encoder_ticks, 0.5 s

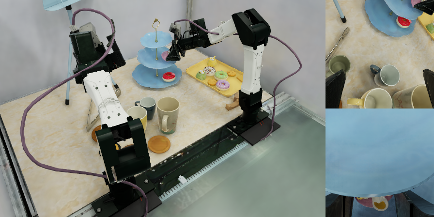R joints -3 100 60 13 -42 -23, 474 -227 137, 70 63 -34, 68 -73 5, 44. L joints -12 57 63 -25 28 -16, 295 160 320, 73 -62 -29, -50 -77 40, 89. Camera -439 467 797, 61 -44 -66, -59 -81 0
2014,3186,2730,2198,1570,1785,44,1915,2693,2766,1758,2361,1867,89

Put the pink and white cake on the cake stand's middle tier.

2019,3186,2715,2211,1584,1795,38,1915,2693,2766,1758,2361,1867,89
